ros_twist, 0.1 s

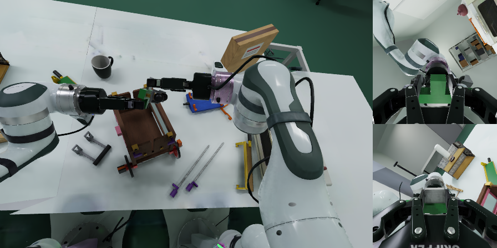R 481 16 431, 8 98 -15, 55 -17 -81, 40. L 430 38 397, -10 -98 16, 56 -19 -80, 48. Camera 150 11 868, 43 -18 -89, -2 -98 19

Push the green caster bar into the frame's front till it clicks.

right_twist: {linear: {x: 0.000, y: 0.000, z: 0.000}, angular: {x: 0.00, y: 0.00, z: 0.00}}
right_gripper: {position: 0.001}
left_twist: {linear: {x: 0.001, y: 0.000, z: -0.004}, angular: {x: 0.00, y: 0.00, z: 0.00}}
left_gripper: {position: 0.048}
